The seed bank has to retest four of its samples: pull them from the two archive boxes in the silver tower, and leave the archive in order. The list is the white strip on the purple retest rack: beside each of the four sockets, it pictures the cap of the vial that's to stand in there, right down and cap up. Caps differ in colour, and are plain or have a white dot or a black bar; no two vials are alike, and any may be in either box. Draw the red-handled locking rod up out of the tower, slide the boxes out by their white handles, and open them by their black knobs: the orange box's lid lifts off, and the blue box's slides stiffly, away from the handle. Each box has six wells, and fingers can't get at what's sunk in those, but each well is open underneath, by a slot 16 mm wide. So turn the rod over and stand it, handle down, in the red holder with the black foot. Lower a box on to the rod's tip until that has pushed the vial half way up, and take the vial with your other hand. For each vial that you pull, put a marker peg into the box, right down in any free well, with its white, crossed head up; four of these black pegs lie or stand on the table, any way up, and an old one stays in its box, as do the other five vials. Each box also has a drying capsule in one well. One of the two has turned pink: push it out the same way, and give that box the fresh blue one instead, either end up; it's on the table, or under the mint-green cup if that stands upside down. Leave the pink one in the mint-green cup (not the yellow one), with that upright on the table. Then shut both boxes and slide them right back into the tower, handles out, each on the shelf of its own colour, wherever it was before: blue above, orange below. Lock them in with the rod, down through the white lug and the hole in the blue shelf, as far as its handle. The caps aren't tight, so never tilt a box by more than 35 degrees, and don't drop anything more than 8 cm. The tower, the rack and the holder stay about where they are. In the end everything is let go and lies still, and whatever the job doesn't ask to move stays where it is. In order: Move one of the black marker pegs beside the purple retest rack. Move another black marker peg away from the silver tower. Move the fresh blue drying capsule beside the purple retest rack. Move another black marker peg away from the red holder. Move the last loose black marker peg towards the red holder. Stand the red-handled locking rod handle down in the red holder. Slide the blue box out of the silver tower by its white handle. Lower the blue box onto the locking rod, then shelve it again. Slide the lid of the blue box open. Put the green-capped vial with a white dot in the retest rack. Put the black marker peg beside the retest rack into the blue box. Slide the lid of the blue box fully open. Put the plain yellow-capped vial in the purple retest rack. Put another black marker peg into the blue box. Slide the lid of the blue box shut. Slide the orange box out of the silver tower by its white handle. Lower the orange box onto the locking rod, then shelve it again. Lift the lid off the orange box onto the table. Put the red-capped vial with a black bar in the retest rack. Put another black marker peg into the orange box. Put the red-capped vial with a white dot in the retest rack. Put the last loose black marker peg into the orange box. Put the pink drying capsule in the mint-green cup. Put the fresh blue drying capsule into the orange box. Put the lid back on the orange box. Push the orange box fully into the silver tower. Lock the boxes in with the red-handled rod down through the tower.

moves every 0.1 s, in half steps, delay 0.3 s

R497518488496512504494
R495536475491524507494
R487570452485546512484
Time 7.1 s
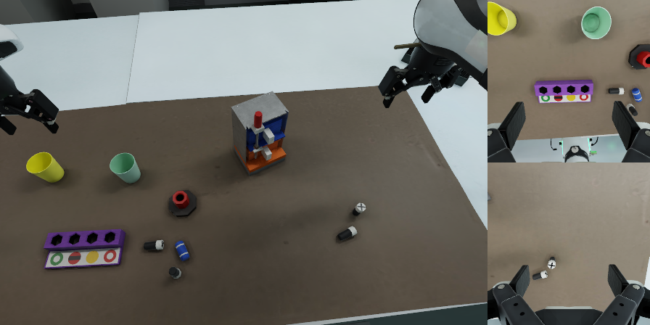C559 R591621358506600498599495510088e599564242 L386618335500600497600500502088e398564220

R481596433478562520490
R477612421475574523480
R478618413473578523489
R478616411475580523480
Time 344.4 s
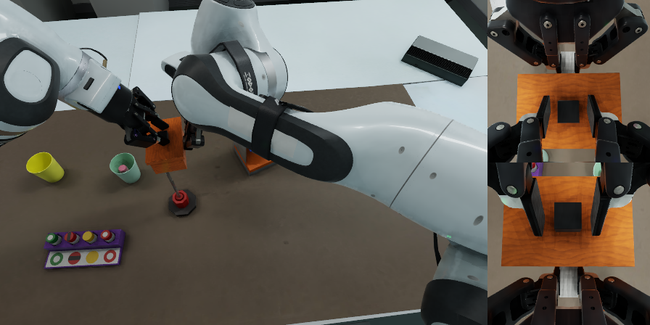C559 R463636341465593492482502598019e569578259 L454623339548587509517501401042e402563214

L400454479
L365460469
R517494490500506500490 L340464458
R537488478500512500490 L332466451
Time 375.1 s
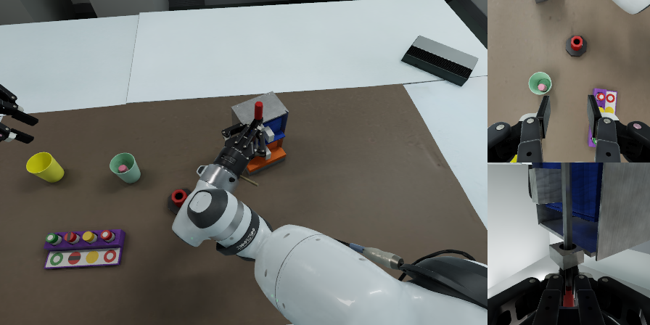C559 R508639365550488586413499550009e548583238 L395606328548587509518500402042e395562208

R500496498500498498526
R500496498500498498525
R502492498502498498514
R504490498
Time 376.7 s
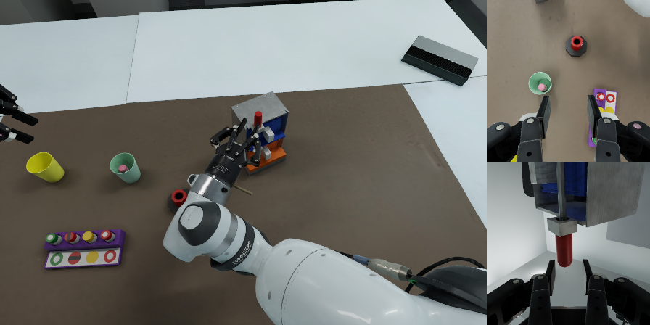C559 R500632355546485587411497546034e551580234 L395606328548587509518500402042e395562208

R502494478492508499500
R508508487492508499500
R509514491492508497500
R509514491492508497500
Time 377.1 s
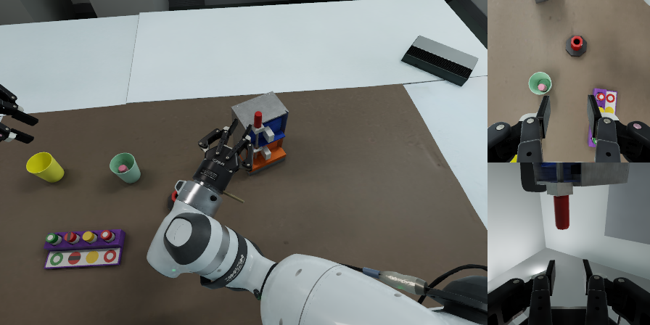C559 R497624349545485588411497546034e554578232 L395606328548587509518500402042e395562208

R509514491492508497500
R505510491494508497500
R501506492496506498500
R496502496
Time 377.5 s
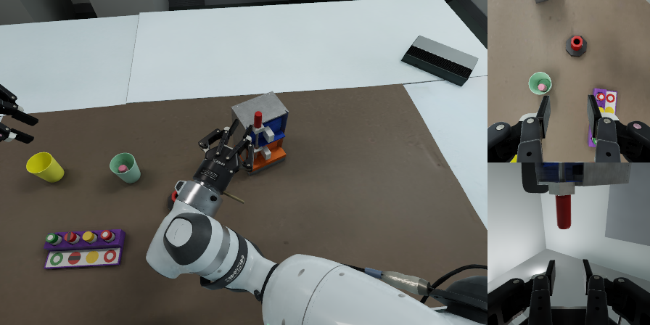C559 R498626349547487587412499547034e554577231 L395606328548587509518500402042e395562208

R494498499
R494498503
R495498506
R495498506
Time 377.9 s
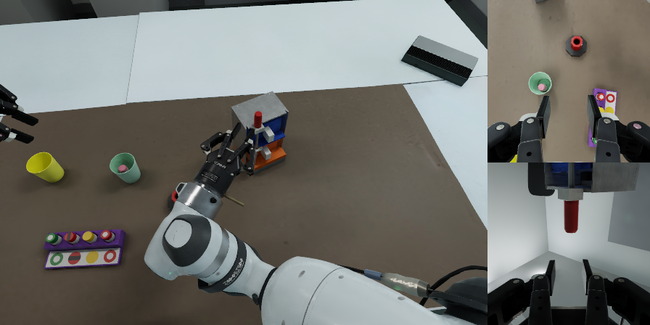C559 R499627347548488587413501549034e554577231 L395606328548587509518500402042e395562208

R497500506
R498502504
R498502504
R500502504
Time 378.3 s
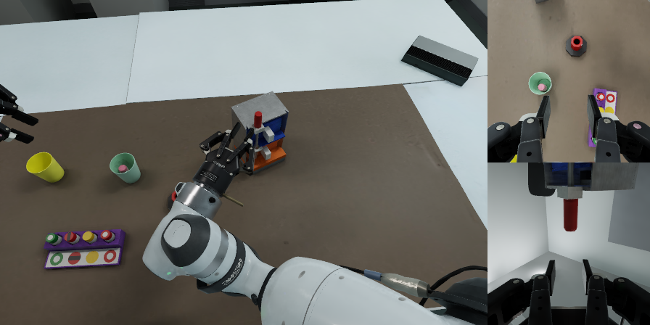C559 R498626347549488587413500549034e554577231 L395606328548587509518500402042e395562208

R500502504
hold
hold
hold
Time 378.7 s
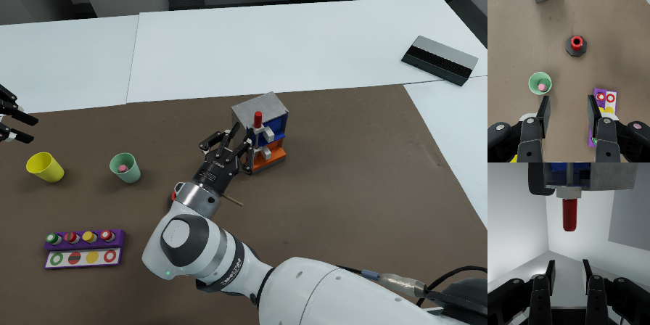C559 R498626347549487586413501549034e553578231 L395606328548587509518500402042e395562208

hold
hold
hold
hold
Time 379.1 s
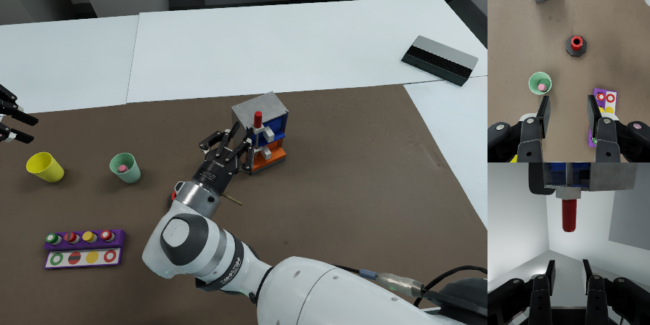C559 R498626348549487586413500549034e553578231 L395606328548587509518500402042e395562208

hold
hold
hold
hold
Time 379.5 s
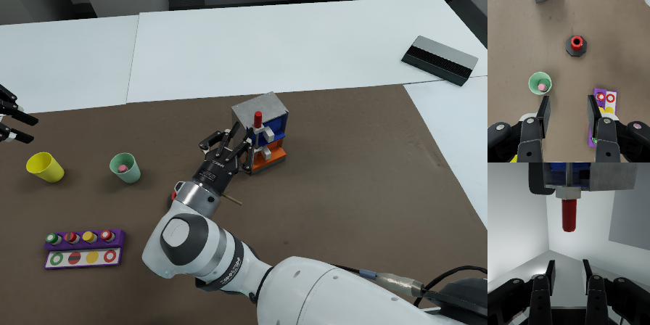C559 R498626348549487586413500549034e553578231 L395606328548587509518500402042e395562208

hold
hold
hold
hold
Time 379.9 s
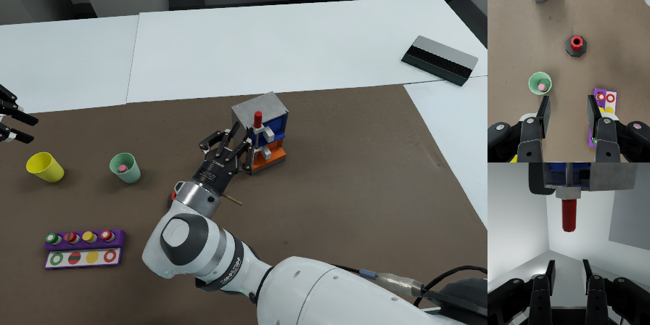C559 R498626348549487586413500549034e553578231 L395606328548587509518500402042e395562208

done
